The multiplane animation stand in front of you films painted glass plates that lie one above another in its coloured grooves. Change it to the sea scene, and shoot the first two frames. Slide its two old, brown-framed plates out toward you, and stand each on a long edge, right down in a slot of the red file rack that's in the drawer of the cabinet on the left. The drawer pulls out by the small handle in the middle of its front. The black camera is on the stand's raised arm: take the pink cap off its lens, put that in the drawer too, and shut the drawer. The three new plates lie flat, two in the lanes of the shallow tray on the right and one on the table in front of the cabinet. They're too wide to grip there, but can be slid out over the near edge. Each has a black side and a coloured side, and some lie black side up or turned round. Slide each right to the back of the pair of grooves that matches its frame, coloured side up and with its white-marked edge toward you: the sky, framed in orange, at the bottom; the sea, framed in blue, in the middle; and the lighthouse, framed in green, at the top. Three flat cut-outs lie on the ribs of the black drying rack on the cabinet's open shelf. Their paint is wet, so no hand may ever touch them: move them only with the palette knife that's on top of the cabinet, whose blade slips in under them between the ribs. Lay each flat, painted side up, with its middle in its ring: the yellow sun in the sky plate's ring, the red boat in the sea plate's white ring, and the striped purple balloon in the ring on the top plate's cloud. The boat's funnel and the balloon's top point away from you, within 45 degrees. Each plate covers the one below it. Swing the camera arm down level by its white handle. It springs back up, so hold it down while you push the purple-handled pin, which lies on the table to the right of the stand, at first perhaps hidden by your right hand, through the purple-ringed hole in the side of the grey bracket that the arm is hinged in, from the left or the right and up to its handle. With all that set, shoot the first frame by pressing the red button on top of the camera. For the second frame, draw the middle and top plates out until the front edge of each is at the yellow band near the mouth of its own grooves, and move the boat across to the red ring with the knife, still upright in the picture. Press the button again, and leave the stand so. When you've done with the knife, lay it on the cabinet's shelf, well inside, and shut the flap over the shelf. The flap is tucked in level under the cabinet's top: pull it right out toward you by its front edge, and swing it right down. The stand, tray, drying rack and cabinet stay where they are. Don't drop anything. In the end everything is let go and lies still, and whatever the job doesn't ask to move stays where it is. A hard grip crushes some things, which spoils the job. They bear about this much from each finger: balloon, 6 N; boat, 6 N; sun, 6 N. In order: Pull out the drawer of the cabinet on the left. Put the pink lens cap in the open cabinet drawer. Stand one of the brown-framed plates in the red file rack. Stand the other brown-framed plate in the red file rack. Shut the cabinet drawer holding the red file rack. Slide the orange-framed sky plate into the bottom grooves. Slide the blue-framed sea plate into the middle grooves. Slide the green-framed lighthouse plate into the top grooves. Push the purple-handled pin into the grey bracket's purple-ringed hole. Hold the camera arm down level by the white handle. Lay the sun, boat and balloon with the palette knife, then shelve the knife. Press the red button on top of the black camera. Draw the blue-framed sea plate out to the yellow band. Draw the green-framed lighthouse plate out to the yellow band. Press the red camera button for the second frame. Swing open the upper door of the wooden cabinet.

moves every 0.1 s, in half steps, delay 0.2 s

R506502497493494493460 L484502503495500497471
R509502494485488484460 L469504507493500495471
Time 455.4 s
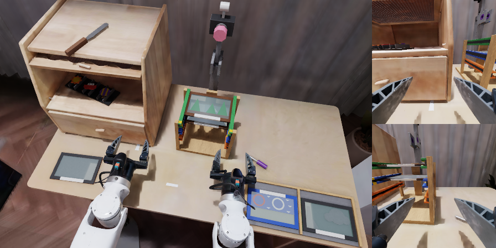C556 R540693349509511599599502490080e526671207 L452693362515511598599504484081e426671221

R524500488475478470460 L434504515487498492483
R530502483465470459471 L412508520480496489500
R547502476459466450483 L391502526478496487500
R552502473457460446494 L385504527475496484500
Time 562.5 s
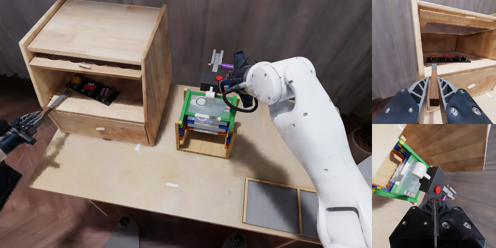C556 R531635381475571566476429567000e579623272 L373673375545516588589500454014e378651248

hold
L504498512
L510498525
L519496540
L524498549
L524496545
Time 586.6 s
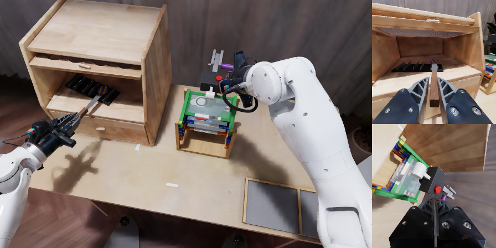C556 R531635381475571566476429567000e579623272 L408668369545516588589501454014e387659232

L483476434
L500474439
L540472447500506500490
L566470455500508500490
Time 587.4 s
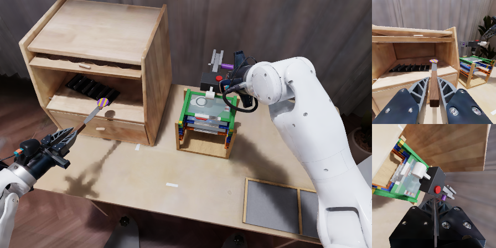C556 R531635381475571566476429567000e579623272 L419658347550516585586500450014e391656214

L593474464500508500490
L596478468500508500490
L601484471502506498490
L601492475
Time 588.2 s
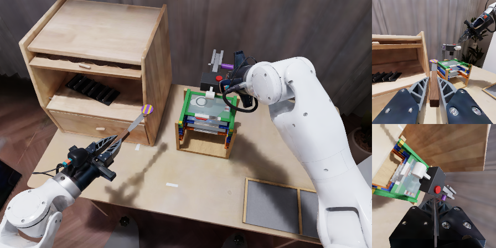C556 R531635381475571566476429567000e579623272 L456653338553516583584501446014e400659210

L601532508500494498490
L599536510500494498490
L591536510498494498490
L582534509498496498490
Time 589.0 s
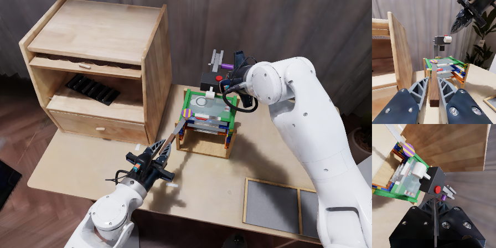C556 R531635381475571566476429567000e579623272 L487665342545518587589501454014e416669219

L504506499
hold
hold
hold
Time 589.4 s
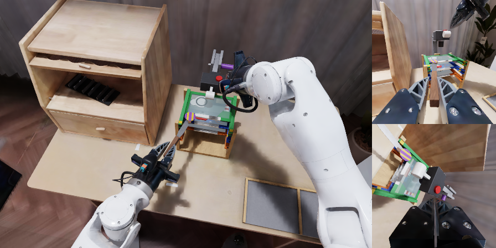C556 R531635381475571566476429567000e579623272 L488667341544521587589500455014e419669220

L508496515498500500490
L517494530496500503490
L528486550492500503490
L535486563489502506490
L538480569489502506490
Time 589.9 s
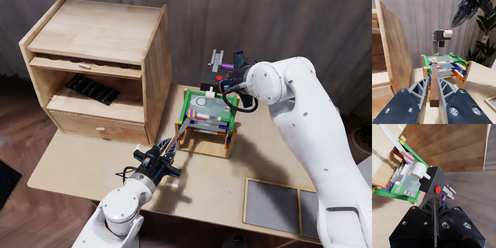C556 R531635381475571566476429567000e579623272 L492666349543527586589501455014e425672229

L536484569489500506490
L527484552489500506490
L518488538489500506490
L512490522488500504490
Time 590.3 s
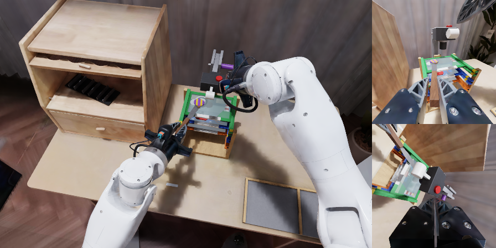C556 R531635381475571566476429567000e579623272 L498663361542536583589501455014e434673244

L508492513487500504490
L503494506492500503490
L500496502
L494502491
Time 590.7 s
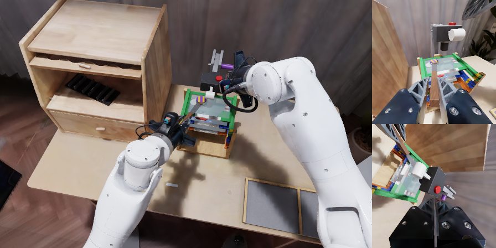C556 R531635381475571566476429567000e579623272 L500661363541543581589501455014e438672250

L491502483
L488502476
L487502472
L485500470
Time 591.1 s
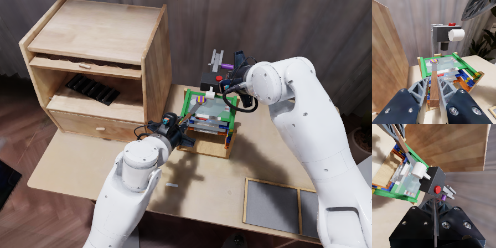C556 R531635381475571566476429567000e579623272 L498662360541543581589500455014e437673249

L485500472
L485504470504502497490
L487508468510502496490
L484518464517500491490
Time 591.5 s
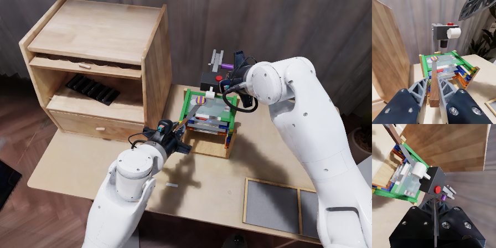C556 R531635381475571566476429567000e579623272 L495662355541541581589501455014e433673241

L484526462522500488490e459490407
L485530468517500491490e468488426
L488522478511500494490
L494510491
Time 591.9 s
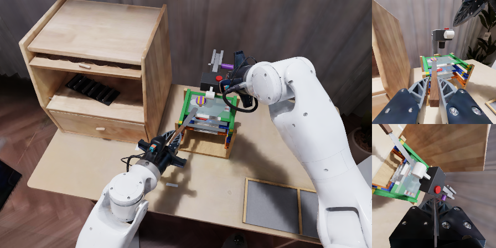C556 R531635381475571566476429567000e579623272 L492665348544525586589501455014e426672229

L497508496
hold
hold
R489498508509500503500 L489500484
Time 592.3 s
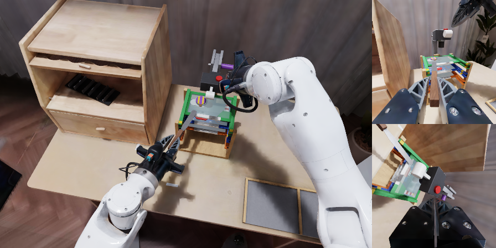C556 R531634381475570567476428566000e579624272 L491666347544524587589501455014e423671223

R480494513517500505500 L482498466
R472500515519500507500 L478508451504500497490
R470502517522500509500 L477514445506500497490
R479518509513498506500 L489546457504498499490
R490530500 L502560477506496497490
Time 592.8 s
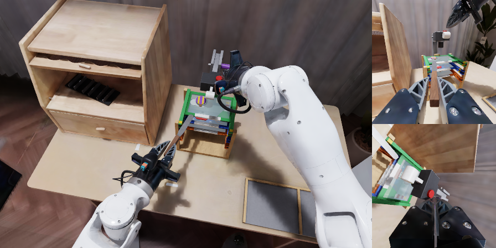C556 R527633384472559576480419555000e579627271 L488668338544522587589500455014e420668217

R498526498 L510562484502498498490
R498524498 L507546491502498500490
R500518498 L503522495
R500512498 L503512495
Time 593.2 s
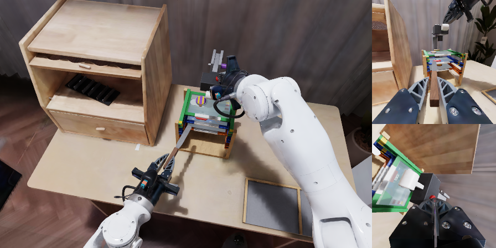C556 R525637385471557577480418553000e578630269 L488677335542517589590501457014e417666211

R500508498
R500508498
R500508498
R500508498
R500508498
R500506498
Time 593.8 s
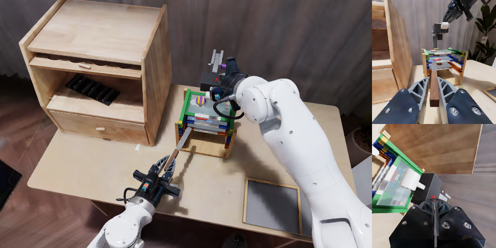C556 R525638385471557577480418554000e578630269 L488678335542517589590501457014e417666211

hold
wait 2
R500482500 L508500515500494500490
R500482500e499494504 L508500515500494500490e511510516
R500484502e499496504 L507498507e489508522
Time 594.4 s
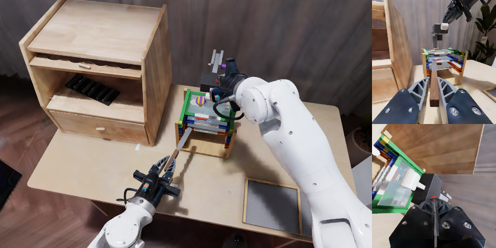C556 R525638384471558576480419554000e578630269 L488679336540517590591501459014e418666212

R500472502 L511502516500494500490
R500472502e499490506 L513500516e506510523
R499476504e499494504 L509498507e487506522
R499488504e498498502 Le473504521
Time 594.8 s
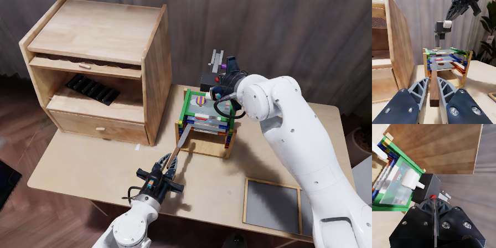C556 R525635384471559576479419555000e578629270 L490679339537517591593500463014e419668216

R513488494491502497500 L521500531500488500490
R513488494491502497500e501484508 L521500531500488500490e532516533
R507482503e501490504 L516496514e501508528
R503490504e500496502 Le477502522
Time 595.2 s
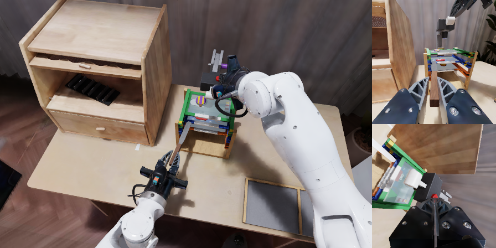C556 R527635383472562573478422558000e579627270 L493679342532517593595500468014e420670220

R517488493491500495500 L522500533500490500490
R517488493491500495500e501484508 L521502531500490500490e534512535
R518482497493502497500 L528502532502488500490
R510490496e501488504 L511506520500492502490e519506527
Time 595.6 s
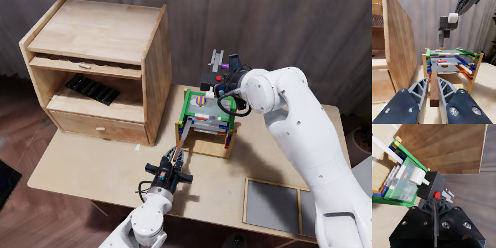C556 R529636381474568569476426563000e579625271 L495680347526517595597500474014e424672227

R512488496493500497500 L523504527500490500490
R510492496e501488504 L511504520500492500490e519504527
R505486503 L517504517500494500490
R499490504e502494500 L504504512e499502520
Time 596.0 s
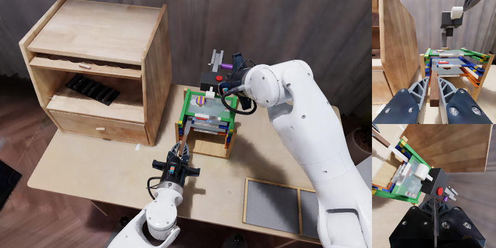C556 R531636380476571566475430567000e579623272 L498681351520518596598500480014e429673231

R499490504 L510504513502496500490
R501488504 L506502509
R501488504 L505502503
R500490502
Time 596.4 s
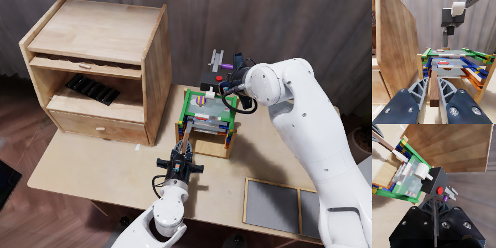C556 R531636380476572565475430567000e579622272 L500682353517517597598501483014e431673235

R500494502
L500496502
L500496502
hold
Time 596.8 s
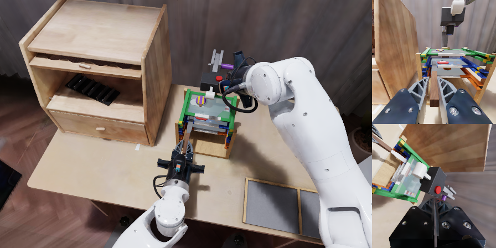C556 R531635380476571566475429566000e579622272 L500682353517517597599501483014e431673235

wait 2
L510500498
Re500500498 L510500498e500500510
L516502497
Re500500498 L510502498e494502513
L521502494
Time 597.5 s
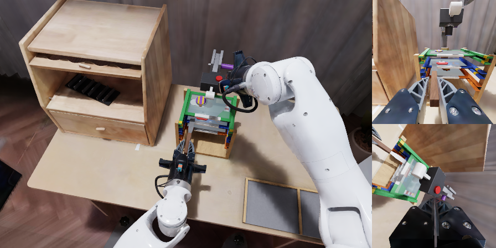C556 R531634380475571566475429566000e579622272 L502682353517517597599501483014e432673237

Re500500498 L516502497e500500514
L525502494
Re500500500 L516502497e500500514
L525502494
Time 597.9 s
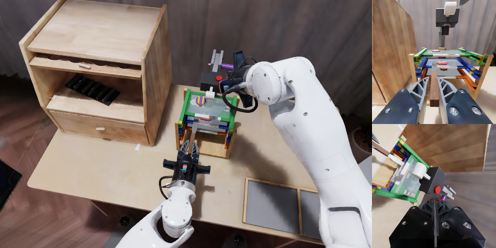C556 R531634381475571566475429566000e579622272 L505682352517517597599501483014e432673239

Re500502500 L514502498e501500516
Re500502500 L510502498e491500520
L516502497
Re500500498 L518500497e502500514
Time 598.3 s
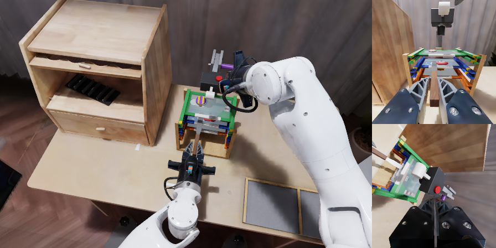C556 R531634381475571566475429566000e579622272 L508682351517517597599501483014e433673242

L525500494
Re500500500 L514502498e503500516
L523502494
Re500500498 L516502497e503498516
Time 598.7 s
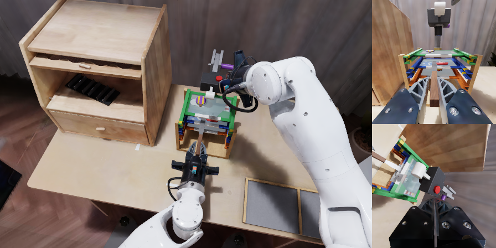C556 R531634381476571566475429566000e579622272 L512682351517517597599501483014e434673246

L523502494
L528502495
L509498492498506500490
L481496493498510500490
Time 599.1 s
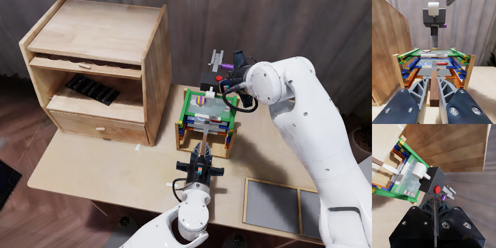C556 R531634381476571566475429566000e579622272 L516681350518517597598501482014e432673247

L453494473500518500490
L446490454500526500490
L452492457500522500490
L467488471500514498490
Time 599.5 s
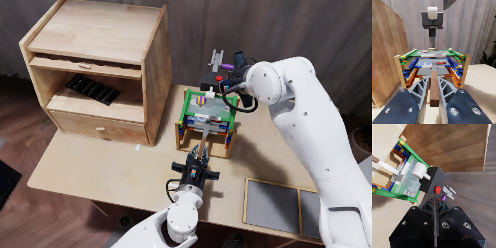C556 R531634380476571566475429566000e579622272 L508680344531517594595502468014e423673245

L486496486500506498490
L495500495
hold
hold
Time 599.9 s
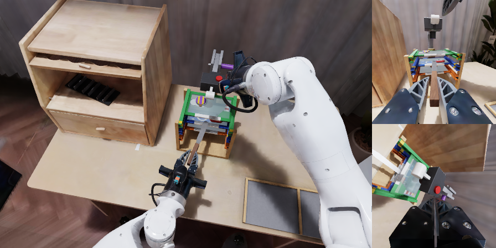C556 R531634380476571566475429566000e579622272 L505679341535517592593501465014e415672243

hold
L508504513498494500490
L517504530496488501490
L523504541498484500490
L523508543498484500490
L520510533498486500490
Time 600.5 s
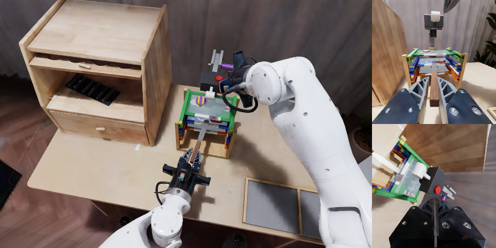C556 R531634380476571566475429566000e579622272 L508680346528518594596500471014e421673245

L512508526500490502490
L506506513
L499502506
L499500504
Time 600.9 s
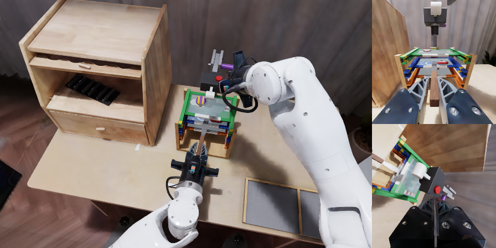C556 R531634380476571566475429566000e579622272 L512682350522519596597501478014e430673247

L499498504
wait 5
L504502497
L510504496
L517502495
L521500494
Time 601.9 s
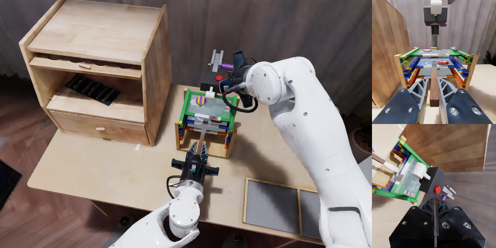C556 R531634380476571566475429566000e579622272 L512682351521519596598501478014e431673248

L519500495
L517502495
L510502496
L504500497
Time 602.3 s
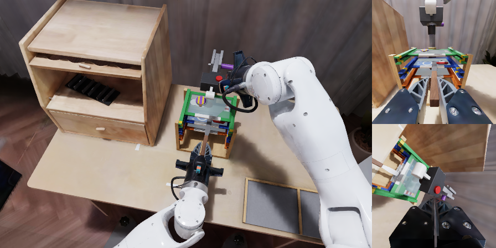C556 R531634380476571566475429566000e579622272 L516682350521519596598501478014e433673248

hold
hold
L488496498500504500490
L475492496500508500490
R504506489507500503522 L455492475500516498490
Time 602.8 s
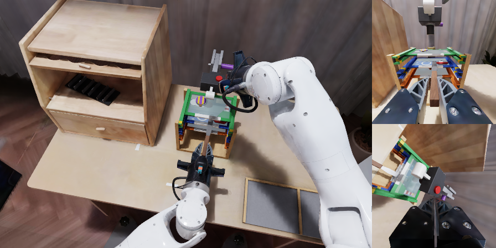C556 R531634380476571566475429566000e580623271 L514681350523519595597501476014e428673247

R511514478515502504522 L444492454502524498490
R514532459523502506516 L432480434512526500490
R510542448530502507500 L429464424520526499490
R495574446534506509500 L421462428520520499490
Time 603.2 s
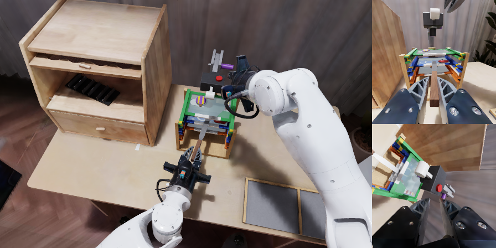C556 R533636377474562574479421558022e584626263 L504679342536515592593502463014e412670243

R476596451536506510500 L411460438518512499490
R456622454532506511500 L390462459512504498490
R449628460532508511500 L373468476e391408463
R437634464533506513500 L365470494500496498490e398396474
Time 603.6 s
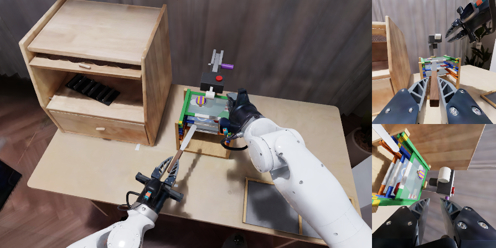C556 R530653369476532592488405530022e586639244 L482671330545503589589506455014e383655237

R442636467531506513500 L365474502497494496490
R451622472524508510500 L367474520498490498490
R458606477522508509500 L370478533496488501490
R474576502517506507500 L403482564496488501490
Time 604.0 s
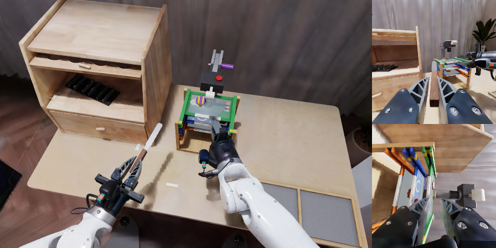C556 R519675364479507598497400506022e576653239 L453666332539505592592502460014e367635237

R487560522509504505500 L434490590496488503490
R501526544 L462494618496488503490e520550513
R507508558 L481500635492490503490e540586520
R510496551 L497502642492492501490
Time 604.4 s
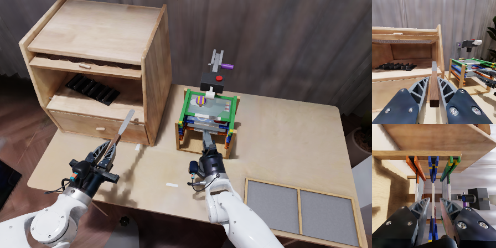C556 R516685367482500598500400500022e568660240 L442666348533509594594502467014e364630243

R510496539 L505506641490494502490
R503498520 L510510638488494502490
R501498508 L512510638488494502490
L515512629488496502490
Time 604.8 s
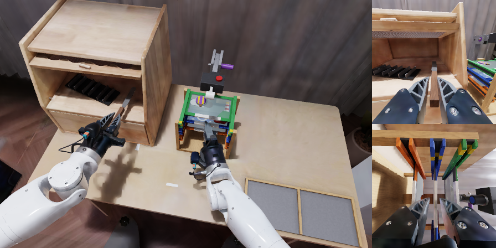C556 R518685375482500598500400500022e565661245 L442666377528517595596502472014e375645254

L512512624488496502490
R496498501 L510514596488496502490e562516571
R496498501 L510516571490498502490e551508554
L508518547492500501490
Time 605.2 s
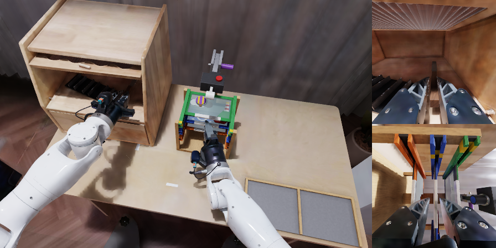C556 R518685375482500598500400500022e565661246 L446669402525526593597501474014e388652272

L504512534492500503490
L503510516
L503502504
L502504500
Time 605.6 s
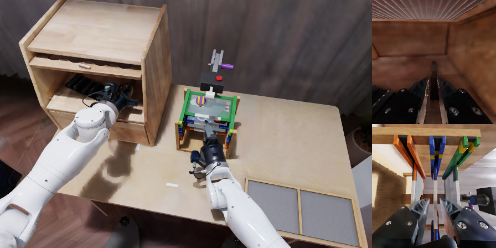C556 R518685375482500598500400500022e564661246 L447670408524530592597501474014e393652278

L502504500
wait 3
R500498500500500500478
R498496502500500500478
R498498488500500500491
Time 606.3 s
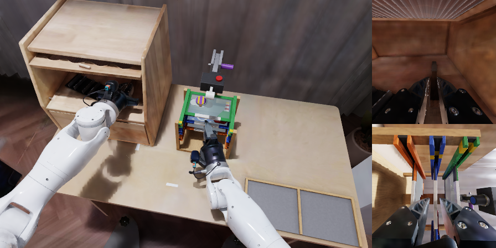C556 R518684375482500598500400500008e565661245 L447671408525530592597501474014e394652278

R496500474500500500495
R495502466500500500495
R493502469500500500495
R497502480
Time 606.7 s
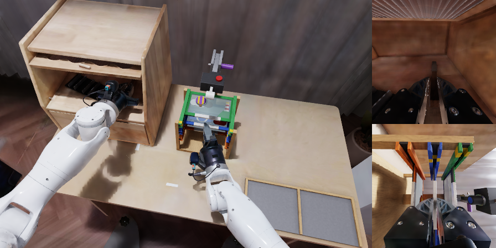C556 R517684371482500598501400500006e566661243 L447671408525530592597501474014e394652278

R499500492
hold
hold
hold
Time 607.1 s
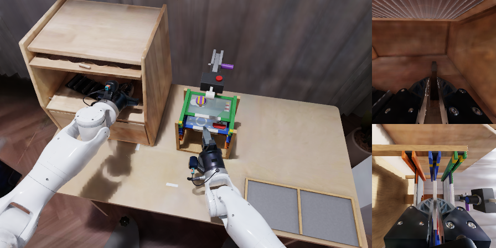C556 R516684369482500598501400500006e566661242 L447671408525530592597501474014e394652278

R502502498500500498517
R502502498500500498517
R500502500500500500513
hold
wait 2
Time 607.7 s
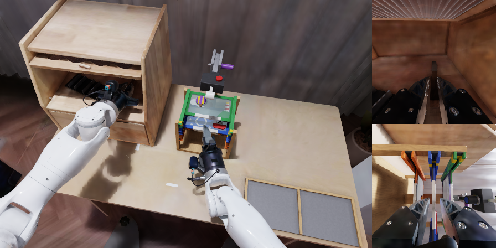C556 R516684369482500598500400500022e567661241 L447671408525530592597501474014e394652278

hold
R496500478
R491500457
R494488452
R498472460
R511448494
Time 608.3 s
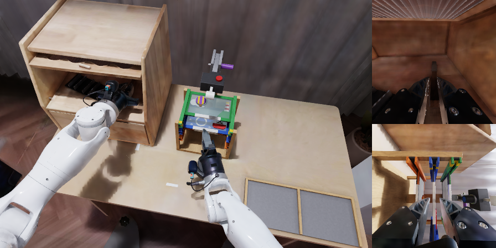C556 R515683363482500598500400500022e569660238 L447671408525530592597501474014e394652278

R520434523
R523446555
R519474570
R516494558
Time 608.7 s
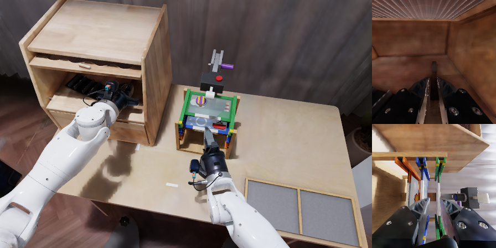C556 R518674366481500598500400500022e572657239 L447671408525530592597501474014e394652278

R515494544
R508496523
R504496510
hold
